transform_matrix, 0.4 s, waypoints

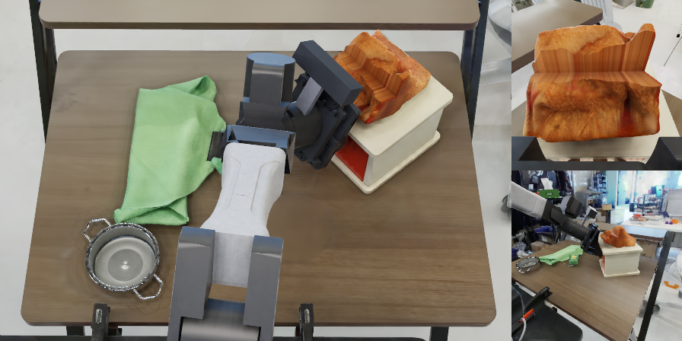R 611 -143 74, 57 -63 -53, -75 -66 -2, 39. Camera -16 -63 1056, 50 2 -87, 4 -100 0
matrix: 0.337 -0.750 0.569 0.611 -0.403 -0.661 -0.633 -0.143 0.851 -0.016 -0.525 0.074; gripper: 0.039

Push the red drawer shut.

matrix: 0.386 -0.739 0.552 0.607 -0.403 -0.673 -0.620 -0.148 0.830 0.017 -0.558 0.052
